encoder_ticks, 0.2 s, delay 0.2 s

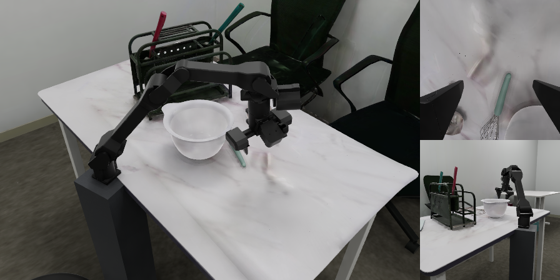R joints -60 129 125 -80 -10 59, 382 252 117, -1 19 -98, -48 -86 -17, 86. Camera 714 -542 821, -41 66 -63, 85 53 0
1362,3518,3466,1136,1938,2717,86

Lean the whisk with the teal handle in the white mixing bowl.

1344,3538,3486,1123,1934,2740,86
